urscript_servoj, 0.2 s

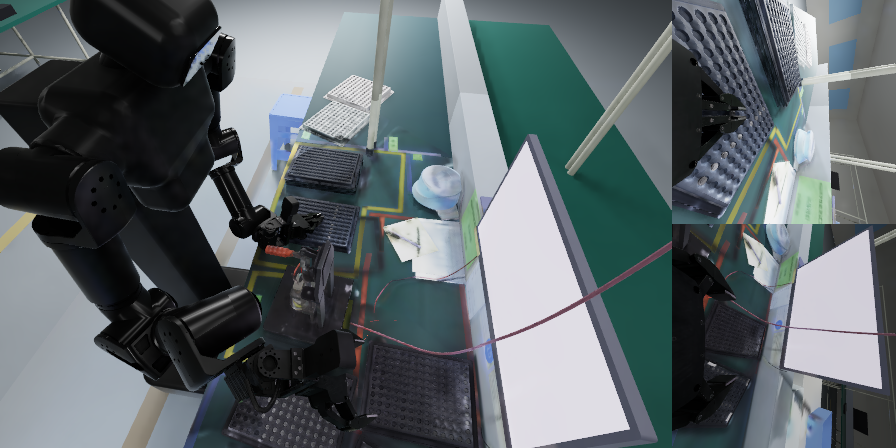R joints 3 -10 -15 -135 23 73 55, 468 -326 314, 79 23 -57, 27 -96 -2, 107. L joints 17 8 -40 -62 19 -44 76, 252 244 28, 61 72 -32, 76 -65 -1, 8. Camera 426 -473 913, -10 62 -78, 99 16 1
servoj([0.0566, -0.1761, -0.2606, -2.3475, 0.4060, 1.2667, 0.9570]) # right
rq_move(0) # right
servoj([0.3040, 0.1413, -0.6913, -1.0812, 0.3257, -0.7679, 1.3339]) # left
rq_move(235) # left

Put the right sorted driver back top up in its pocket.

servoj([0.3750, 0.2423, -0.6958, -1.3768, 0.4538, -0.5851, 1.3323]) # left
rq_move(242) # left
